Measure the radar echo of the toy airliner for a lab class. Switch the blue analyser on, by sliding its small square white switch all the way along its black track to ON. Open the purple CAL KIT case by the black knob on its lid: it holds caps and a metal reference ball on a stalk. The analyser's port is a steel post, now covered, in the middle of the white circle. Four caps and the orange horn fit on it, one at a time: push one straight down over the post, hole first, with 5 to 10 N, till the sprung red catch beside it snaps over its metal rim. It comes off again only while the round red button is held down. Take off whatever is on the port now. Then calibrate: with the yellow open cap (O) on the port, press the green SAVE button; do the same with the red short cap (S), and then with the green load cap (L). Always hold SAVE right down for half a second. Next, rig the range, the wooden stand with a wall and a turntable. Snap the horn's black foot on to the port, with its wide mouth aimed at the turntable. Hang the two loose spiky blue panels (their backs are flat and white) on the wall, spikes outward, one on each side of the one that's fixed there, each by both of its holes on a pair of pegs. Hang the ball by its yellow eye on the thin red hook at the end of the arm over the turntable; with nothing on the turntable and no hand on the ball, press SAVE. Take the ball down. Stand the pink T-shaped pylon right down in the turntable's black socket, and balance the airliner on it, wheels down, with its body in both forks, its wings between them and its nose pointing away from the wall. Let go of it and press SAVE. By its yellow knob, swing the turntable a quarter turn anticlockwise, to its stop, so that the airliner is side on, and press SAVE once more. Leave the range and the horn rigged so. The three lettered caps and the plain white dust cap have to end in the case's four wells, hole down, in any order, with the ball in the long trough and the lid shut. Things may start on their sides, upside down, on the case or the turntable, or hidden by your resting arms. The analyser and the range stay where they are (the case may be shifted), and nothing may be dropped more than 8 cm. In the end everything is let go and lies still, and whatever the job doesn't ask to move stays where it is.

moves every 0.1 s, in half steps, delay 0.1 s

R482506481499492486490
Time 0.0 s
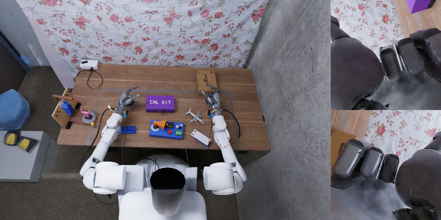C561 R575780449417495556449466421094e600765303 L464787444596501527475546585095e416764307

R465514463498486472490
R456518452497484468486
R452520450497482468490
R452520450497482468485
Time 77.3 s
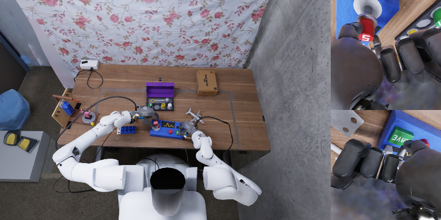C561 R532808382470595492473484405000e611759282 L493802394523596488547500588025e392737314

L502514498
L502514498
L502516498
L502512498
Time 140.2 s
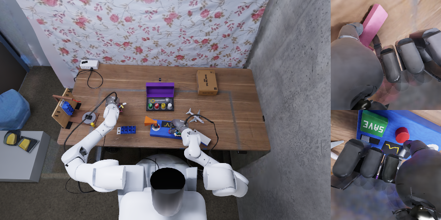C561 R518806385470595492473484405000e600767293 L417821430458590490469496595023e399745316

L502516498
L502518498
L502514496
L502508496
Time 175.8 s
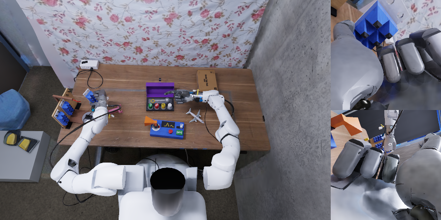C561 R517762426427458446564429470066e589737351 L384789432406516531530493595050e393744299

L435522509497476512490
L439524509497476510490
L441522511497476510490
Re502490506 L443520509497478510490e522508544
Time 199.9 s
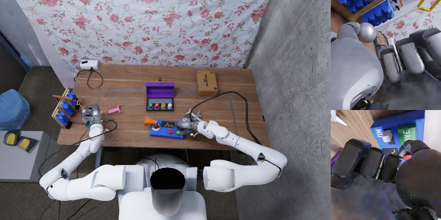C561 R534807382500600500553500415000e631724308 L374797411404510527525485596033e387735286

L500498500500500500526
L500498500500500500514
hold
hold
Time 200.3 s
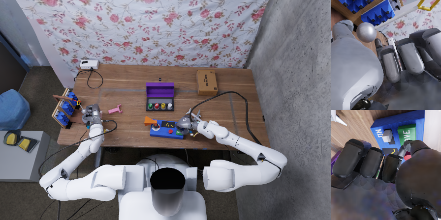C561 R534807382500600500553500415000e631724308 L374797411404510527525485596053e387735286

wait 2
L514498497
L527498492
L533500491
L522504494e507514489
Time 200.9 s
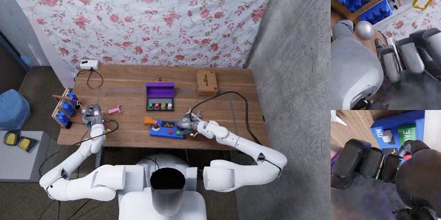C561 R534807382500600500553500415000e631724308 L377796411404509527525484596053e387735286

L518504495e507514489
L516500495
L518498497
L518500497
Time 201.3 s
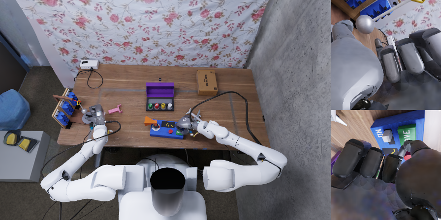C561 R534807382500600500553500415000e631724308 L380797410404510527525485596053e388737285

L518502495
L518500497
L514500497
L508502499
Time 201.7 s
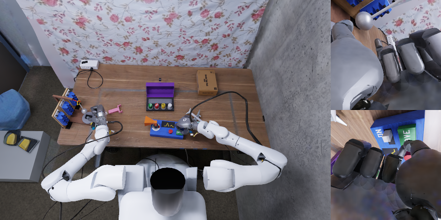C561 R534807382500600500553500415000e631724308 L383796409404510527525485596053e388737285

hold
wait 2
R496510502
R494520504
R496526502
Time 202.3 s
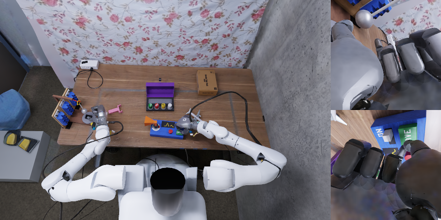C561 R533808383500600501553500415000e630725308 L384796409404510527525485596053e388738285

R500518498
R500512498
R500514500
R500514500e495518490
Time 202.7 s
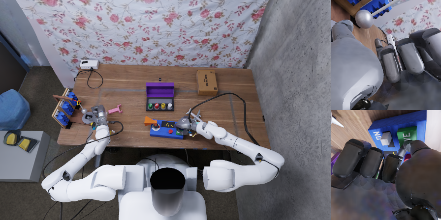C561 R533811383500600500553500415000e629727308 L384796409404510527525485596053e388738285

R500514498e495520488
R502514500
R504514500
R504510500
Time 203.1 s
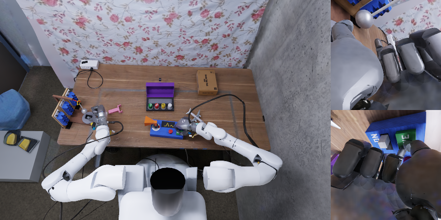C561 R533814383500600500553500415000e629730307 L384796409404510527525485596053e388738285

R502506500
R502504500
R504504500
R504504500
R504504500
R502502500
R502502500
R504504500
R504504500
R502502500
R502502500
R504478500 L473504508500490502500
R504452500 L443508519498482504500
R502450502 L445506519498482504500
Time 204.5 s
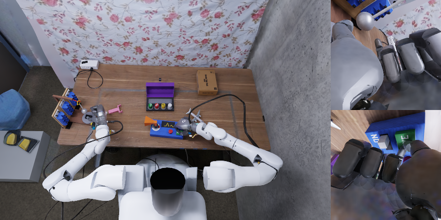C561 R533813383500600500552500415000e629730307 L382797409404509525523485596053e389739285

R497470506 L467500513500490502500
R498488504 L482502505
R500496502e497510492 L490502503500500500473
R498496502e497510492 L496500500502500500473
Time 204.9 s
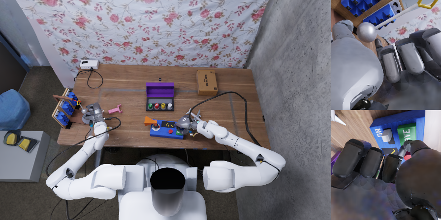C561 R533808383500600500553500415000e630727307 L374798412402507517516486598047e390742288

L498498500502500500489
hold
hold
hold
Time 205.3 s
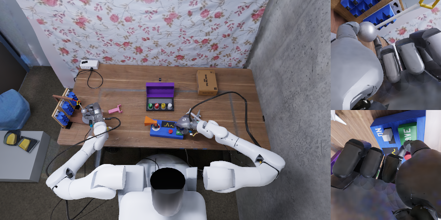C561 R533807383501600500552500415000e630728306 L374798412402507518516486598035e390742288

L500498500500500500468
hold
hold
hold
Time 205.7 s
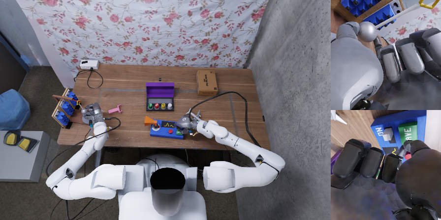C561 R533807383500600500552500415000e630728306 L374798412402507518516486598035e390741288

hold
L500490500
L500480500
L510476499
L520478498
L530484496
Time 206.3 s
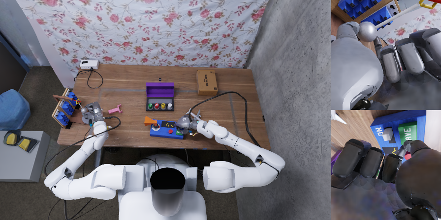C561 R533807383500600500553500415000e630728306 L375795412402507517516486598035e389740288

Re497514488 L530484496
Re495518486 L522490498
L518494499
R504500504 L518498499
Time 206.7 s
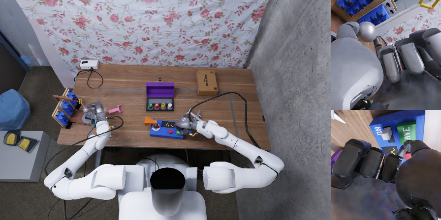C561 R533807383500600500553500415000e629730305 L379792411402507517516486598035e389740288

L520498498
L520498498
Re495518486 L518498499
Re495520486 L518500499
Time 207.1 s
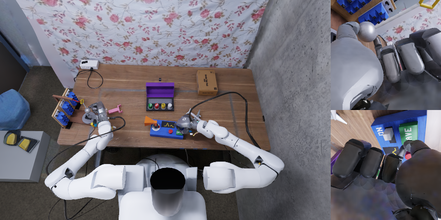C561 R533807383500600500553500415000e629730305 L383792410402507517516486598035e390740288

L516500499
L510500501
L506500501
hold
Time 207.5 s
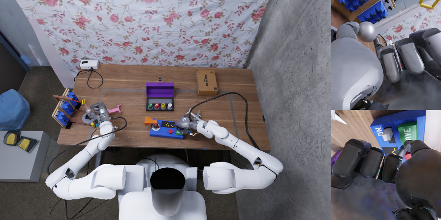C561 R533807383500600500553500415000e629732304 L385792410402507517516486598035e390741288

hold
hold
hold
hold
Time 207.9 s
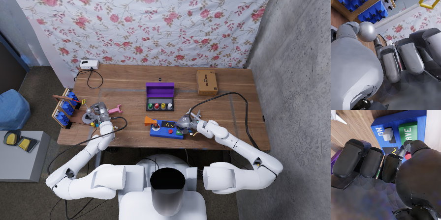C561 R533807383500600500553500415000e628732304 L385792410402507517516486598035e390741288

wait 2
L525486508495502486490
L551472514488502473490
L542460519494504480490
L542456523497504482490
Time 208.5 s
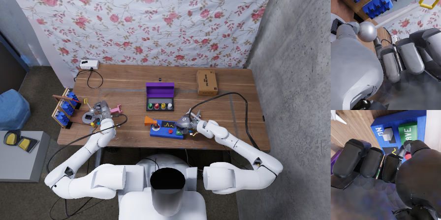C561 R533807383500600500553500415000e628732303 L391790411403519517516490598035e389740290

L554470518488502475490
L544466520492502481490
L544460524496502480490
L556472519490502475490
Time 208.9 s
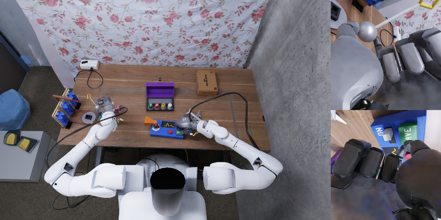C561 R533807383500600500553500415000e628732303 L400786413408534517516494599035e389738295

L550472520494502478490
L548468526496500478490
L560476523490500475490
L554476524492500479490
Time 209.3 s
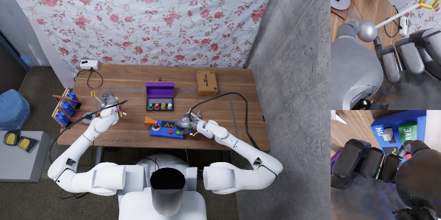C561 R533807383500600500553500415000e628732303 L409782416414548515516498599035e390740300

L554478526494498478490
L562486523492498475490
L564486523492500477490
L562488525492498479490e520502550
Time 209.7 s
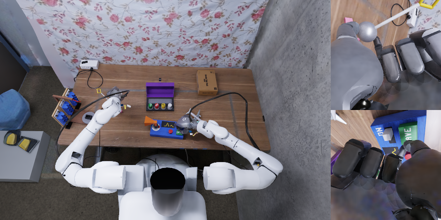C561 R533807383500600500553500415000e628732303 L423779420424564510515503599035e395743311

L568494526492496477490e522500552
L570494526492496477490
L570500526494496476490
L572502526494494476490
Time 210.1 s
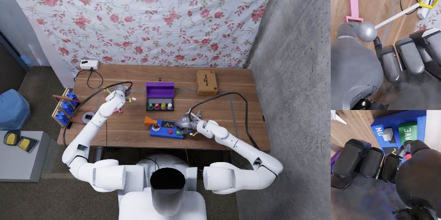C561 R533807383500600500553500415000e628732303 L436778424435575505514506599035e400744320

L574506524494494476490
L548504516497498484490e510490527
L546508516497496484490e506488524
L550512522497492484490
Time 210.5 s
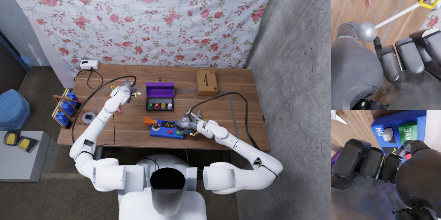C561 R533807383500600500553500415000e628732303 L448779428446584500511507599035e406747327

L570516524496492480490
L574520524496492478490
L570520524498492478490e530506526
L570522524498492478490e528504522
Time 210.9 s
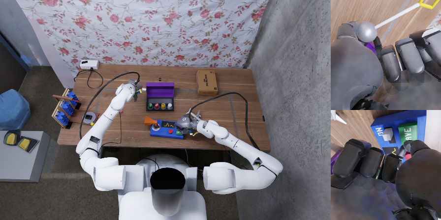C561 R533807383500600500553500415000e628732303 L460782433457590495507508599035e412748332

L541516515499496488490
L545518512499494488490
L554522520501490484490
L570528522500492478490
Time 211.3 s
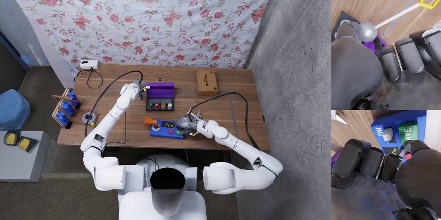C561 R533807383500600500553500415000e628732303 L470785437467594494503508600035e417749335

L543520512499496486490e517504509
L539524511499494486490e516506505
L550526520503490484490
L566534521502488480490
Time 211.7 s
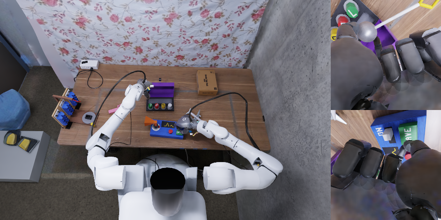C561 R533807383500600500553500415000e628732303 L480789441478597494499506600035e423752336

L543526506499494486490
L541528509501494486490
L550528520504490482490
L564538519502490478490
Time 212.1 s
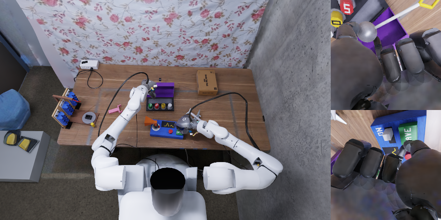C561 R533807383500600500553500415000e628732303 L488792443488599495495505600035e428755336

L566540517502490476490
L564540517502488474490
L557538513502490476490
L551540514502490478490
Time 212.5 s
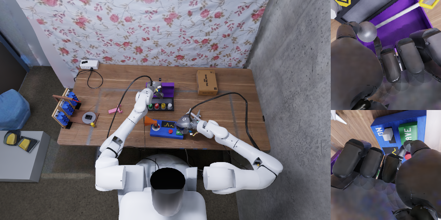C561 R533807383500600500553500415000e628732303 L503799448507600498488502599035e439759335

L543540512502490480490
L537538509501492484490
L527530506501494488490
L514528503499498492490
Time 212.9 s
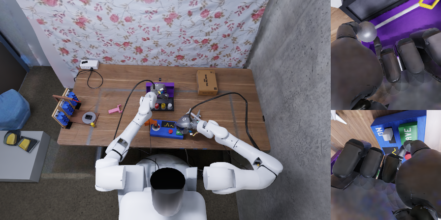C561 R533807383500600500553500415000e628732303 L511805451519598502482502598035e445761333

L504530500
L498528500
L500522498
L502518498
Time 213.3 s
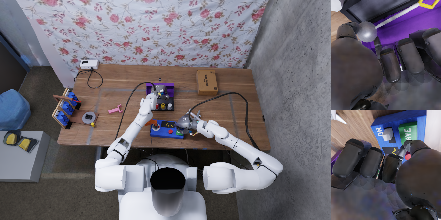C561 R533807383500600500553500415000e628732303 L513810452521598502482502598035e447762333

L502520498
L500520498
L502518498
L502512496
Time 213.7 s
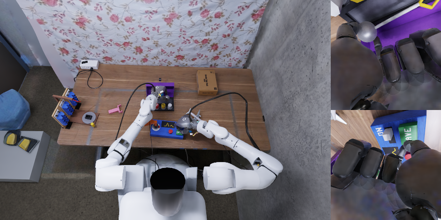C561 R533807383500600500553500415000e628732303 L512812452521598502482502598035e447762332

L502508496
L502504498
hold
hold
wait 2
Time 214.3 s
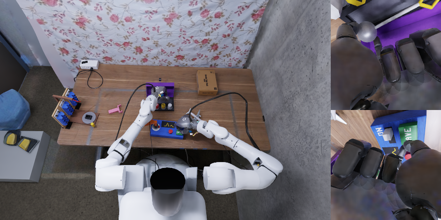C561 R533807383500600500553500415000e628732303 L513813452521598501482502598035e448762332

L502512498502500500490
L502520496
L499526492502502500490
L500520494
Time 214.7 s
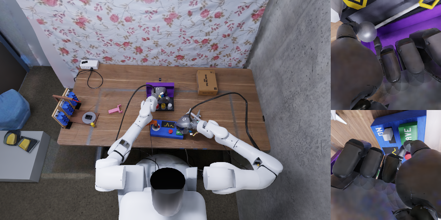C561 R533807383500600500553500415000e628732303 L513816451521598503482501598035e448763332

L496518496502502500490
L494518499
L494518500
L496516500
